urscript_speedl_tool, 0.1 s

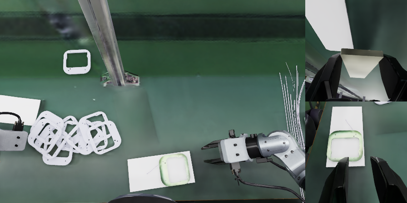R 159 589 19, -77 63 -11, -12 3 99, 25. L -417 623 79, -42 87 24, -19 17 -97, 44. Camera 700, 3 97 26, 100 -3 0

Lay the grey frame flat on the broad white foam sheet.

speedl(in_tool([0.000, 0.000, 0.000, 0.00, 0.00, 0.00]), a=5) # right
rq_move(174) # right
speedl(in_tool([0.005, 0.009, 0.002, -0.05, 0.01, 0.08]), a=5) # left
rq_move(255) # left
